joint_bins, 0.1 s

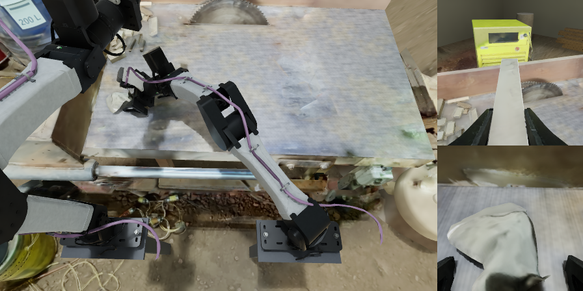R joints 40 167 136 -12 -44 -33, 433 267 13, -4 88 -48, 100 5 1, 89. L joints -10 83 63 14 6 0, 467 151 365, 96 -27 -11, -27 -96 0, 23. Camera -63 -41 726, 41 0 -91, 2 -100 0

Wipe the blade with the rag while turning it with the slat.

128 128 127 130 128 129 254 128 128 128 128 128 128 0
